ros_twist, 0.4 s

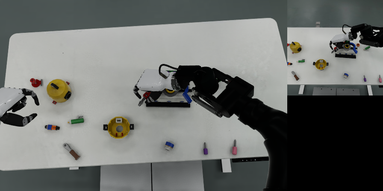R 409 28 106, -53 38 -76, 58 81 0, 19, tips -41 129 186, -45 169 205, -49 122 151, -69 128 142, -89 134 133. L 349 346 220, -1 -65 -76, 99 -12 9, 24, tips 37 99 198, 41 158 210, 44 111 155, 65 115 148, 87 119 142. Camera 158 27 959, 30 0 -95, 0 -100 0

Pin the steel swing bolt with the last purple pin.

right_twist: {linear: {x: 0.011, y: -0.021, z: 0.033}, angular: {x: 0.01, y: -0.01, z: 0.03}}
right_gripper: {position: 0.025}
right_thumb: {thumb_x: 0.000, thumb_y: 0.000, thumb_z: 0.000}
right_index: {index_x: 0.000, index_y: 0.000, index_z: 0.000}
right_middle: {middle_x: 0.000, middle_y: 0.000, middle_z: 0.000}
right_ring: {ring_x: 0.000, ring_y: 0.000, ring_z: 0.000}
right_little: {little_x: 0.000, little_y: 0.000, little_z: 0.000}
left_twist: {linear: {x: 0.000, y: 0.000, z: 0.000}, angular: {x: 0.00, y: 0.00, z: 0.00}}
left_gripper: {position: 0.025}
left_thumb: {thumb_x: 0.000, thumb_y: 0.000, thumb_z: 0.000}
left_index: {index_x: 0.000, index_y: 0.000, index_z: 0.000}
left_middle: {middle_x: 0.000, middle_y: 0.000, middle_z: 0.000}
left_ring: {ring_x: 0.000, ring_y: 0.000, ring_z: 0.000}
left_little: {little_x: 0.000, little_y: 0.000, little_z: 0.000}
